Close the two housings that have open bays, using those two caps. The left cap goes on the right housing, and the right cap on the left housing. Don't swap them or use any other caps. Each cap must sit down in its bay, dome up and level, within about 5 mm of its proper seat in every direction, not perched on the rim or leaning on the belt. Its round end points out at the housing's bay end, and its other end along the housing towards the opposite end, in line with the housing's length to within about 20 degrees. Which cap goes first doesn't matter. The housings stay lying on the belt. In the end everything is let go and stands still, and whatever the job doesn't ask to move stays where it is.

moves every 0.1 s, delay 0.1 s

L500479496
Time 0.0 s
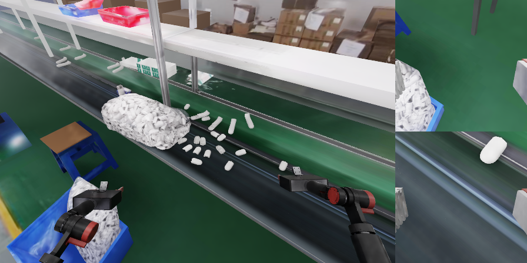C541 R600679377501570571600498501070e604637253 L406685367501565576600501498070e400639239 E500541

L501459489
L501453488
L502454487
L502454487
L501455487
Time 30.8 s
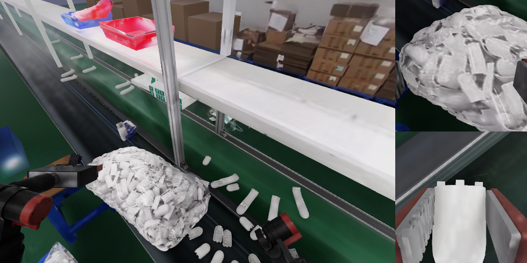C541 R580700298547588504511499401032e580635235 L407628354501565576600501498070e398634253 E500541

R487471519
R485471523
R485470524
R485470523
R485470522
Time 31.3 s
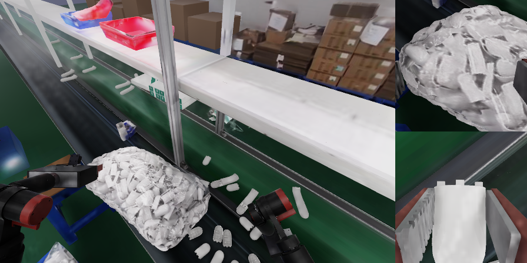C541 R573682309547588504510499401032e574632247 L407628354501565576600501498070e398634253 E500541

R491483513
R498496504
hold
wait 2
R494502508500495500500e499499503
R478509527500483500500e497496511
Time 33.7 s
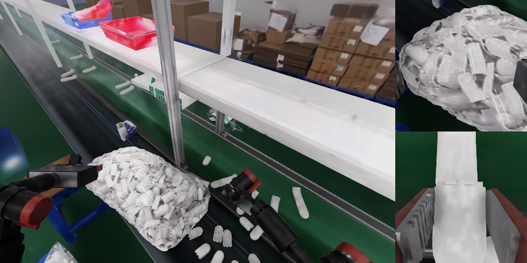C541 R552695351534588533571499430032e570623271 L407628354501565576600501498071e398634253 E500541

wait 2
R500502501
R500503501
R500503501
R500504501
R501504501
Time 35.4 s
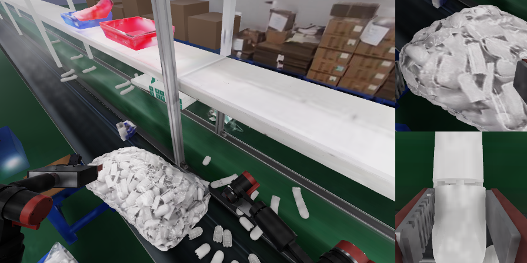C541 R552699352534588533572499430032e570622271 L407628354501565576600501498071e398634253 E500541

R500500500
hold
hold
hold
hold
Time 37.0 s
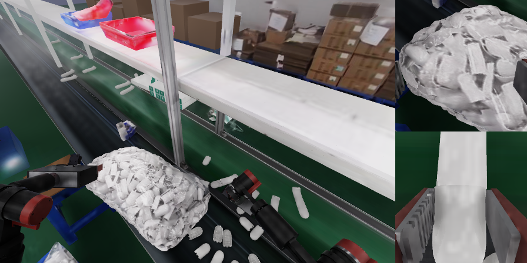C541 R553699353533588533572500430032e570622272 L407628354501565576600501498071e398634253 E500541

hold
R500500501500500500514
R500500500500500500507
hold
hold
hold
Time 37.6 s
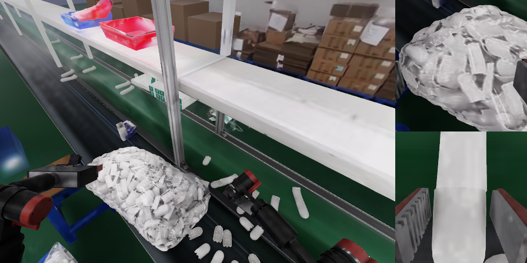C541 R553699354533588534572500430039e571622272 L407628354501565576600501498071e398634253 E500541

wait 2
R500486500
R501472499
R508467491500500500508
R514466483500500500508
R517467480
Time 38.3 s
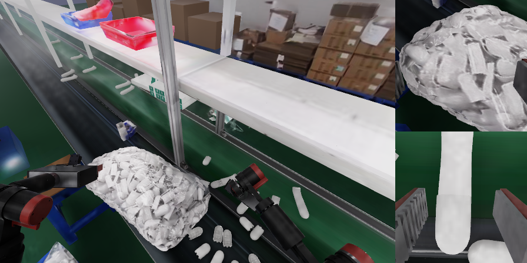C541 R556687351533588534572500431045e573624270 L407628354501565576600501498071e398634253 E500541

R517466481
R509481489
R502497498
hold
hold
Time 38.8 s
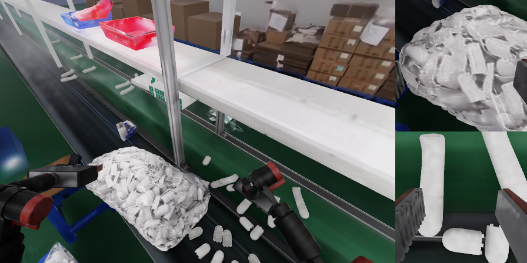C541 R561676345533588534572500430047e578627266 L407628354501565576600501498071e398634253 E500541

hold
R504500495
R508500490
R509501489
R509501490499500501500
R509501490
R510501490
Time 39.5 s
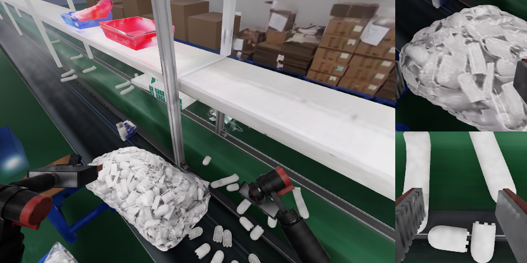C541 R565676341532589533572500430047e581630262 L407628354501565576600501498071e398634253 E500541

R510501489
R507500492499500500500
R507501492
R508501490
R509502489499499501500
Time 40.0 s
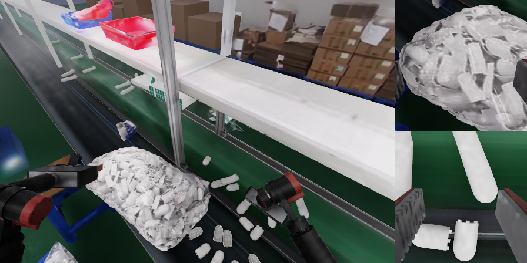C541 R569677335532589533572499430047e585632257 L407628354501565576600501498071e398634253 E500541

R510502490
R510501490
R509501489
R509502489
R507501492499500500500
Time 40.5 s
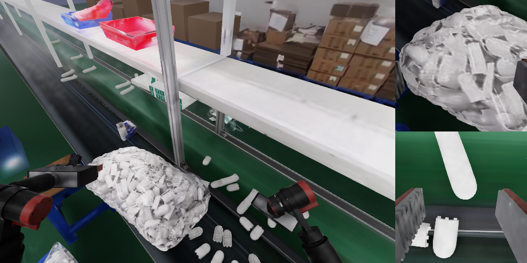C541 R574677330531589532572500431047e589634252 L407628354501565576600501498071e398634253 E500541

R508501492
R509502491
R509502490499500501500
R509501489
R510502489
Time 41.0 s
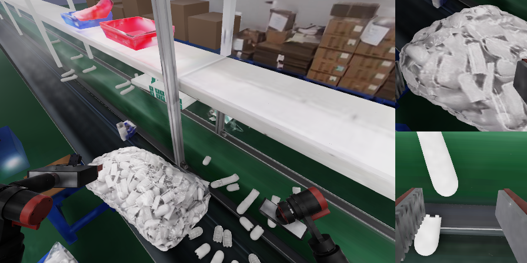C541 R578678325530590531572499431047e593635247 L407628354501565576600501498071e398634253 E500541

R509502490
R509502490499499501500
R507501492
R508501492
R509502490
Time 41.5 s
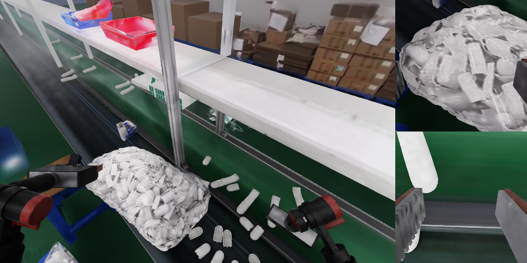C541 R583679319529591530573499432047e598635242 L407628354501565576600501498071e398634253 E500541

R509503489
R509502490
R509502490499500501500
R509502489
R509502489
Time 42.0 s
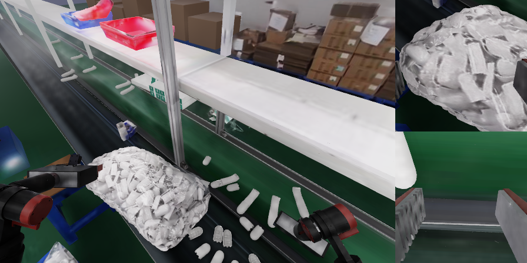C541 R587680314528591530573500432047e602636236 L407628354501565576600501498071e398634253 E500541

R508502492
R508502492
R508502490499500500500
R509502490
R509502490499500501500
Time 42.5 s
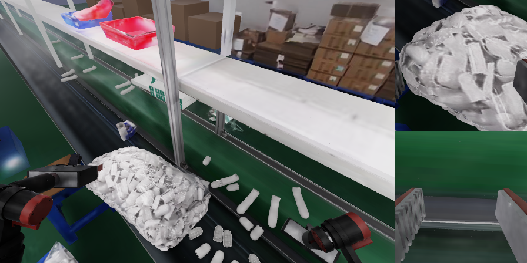C541 R591681309528592529573499432047e606635231 L407628354501565576600501498071e398634253 E500541

R509503489
R509503490
R510502490
R508501492
R507502491499499501500
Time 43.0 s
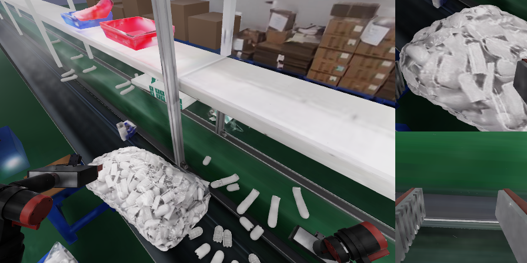C541 R596682303527592528573499432047e611634225 L407628354501565576600501498071e398634253 E500541

R508503490
R509503490
R509503490
R510502489
R509502489499500500500
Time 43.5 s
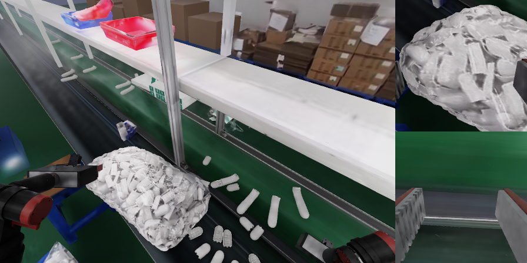C541 R601684298526593528574499433047e615632219 L407628354501565576600501498071e398634253 E500541

R509503490
R508502492
R508502491499500501500
R508503490
R509503490
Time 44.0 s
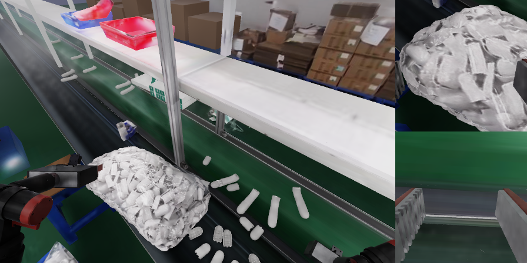C541 R605685293525593526574499433047e620629213 L407628354501565576600501498071e398634253 E500541

R509503490
R509503490
R509503490499499501500
R509502489
R508502491
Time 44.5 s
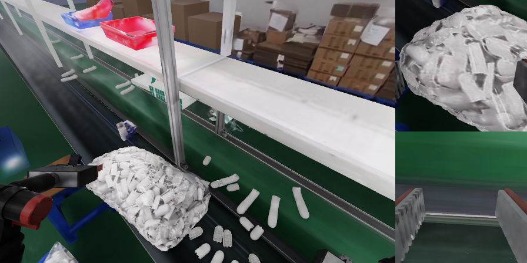C541 R609687288524594526574499433047e624626207 L407628354501565576600501498071e398634253 E500541

R508503491
R509503490
R509503490499500501500
R509503490
R509503490
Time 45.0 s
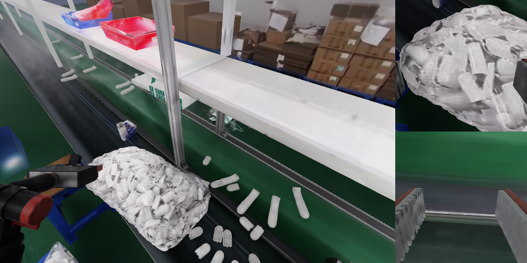C541 R614688282523594525575499433047e629621201 L407628354501565576600501498071e398634253 E500541

R509503489
R509503489
R508502491499500500500
R507502491
R509503491
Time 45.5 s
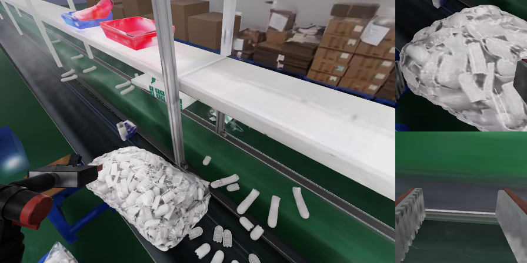C541 R618690277523594524575499433047e634615196 L407628354501565576600501498071e398634253 E500541

R509504490499500501500
R509503490
R509503490
R509503489
R509503490499499501500
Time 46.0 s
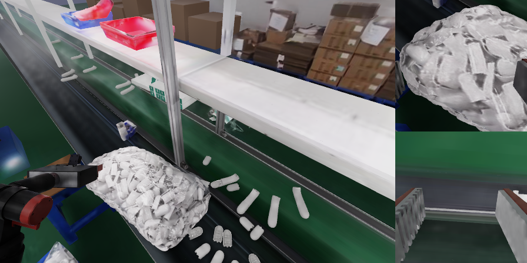C541 R623691271522595524575499434047e638609191 L407628354501565576600501498071e398634253 E500541

R508503491
R507502492
R506503492
R506503493
R506502494
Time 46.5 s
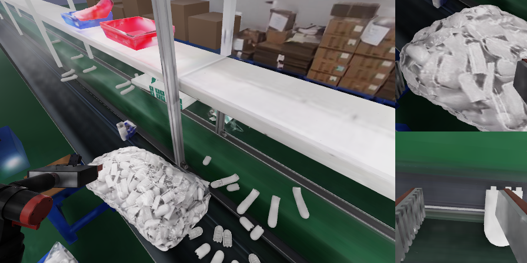C541 R627693267521595523575499434047e641604188 L407628354501565576600501498071e398634253 E500541

R505501494
R504501495
R504502496
R504502496499500501500
R503501496
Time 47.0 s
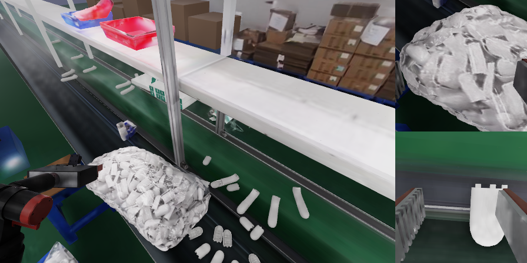C541 R629694264521595523575499434047e642601186 L407628354501565576600501498071e398634253 E500541

R503501496
R503501497
R503501497
R503501497
R503501497
